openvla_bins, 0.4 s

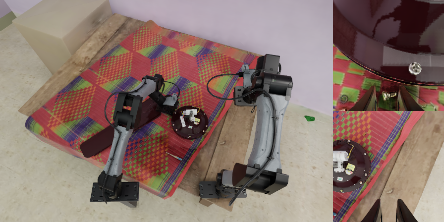R 284 -44 734, 0 9 100, 100 0 0, 17. L 35 7 1066, 63 61 48, -40 78 -47, 23. Camera 923, -2 -53 -85

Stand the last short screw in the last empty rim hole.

128 128 128 128 128 128 43 128 128 127 127 126 126 58
